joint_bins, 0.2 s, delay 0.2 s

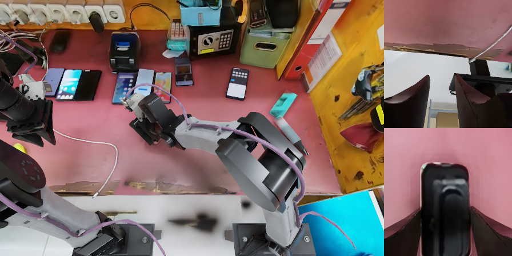R joints 47 120 74 5 -5 -4, 347 162 26, 45 61 -66, 80 -59 0, 54. L joints 34 107 100 -84 0 24, 250 414 156, -2 -2 -100, 17 -99 2, 30. Camera 27 7 660, 46 0 -89, 0 -100 0

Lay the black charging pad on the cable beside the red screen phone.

128 128 128 128 128 128 129 128 128 128 128 128 128 87
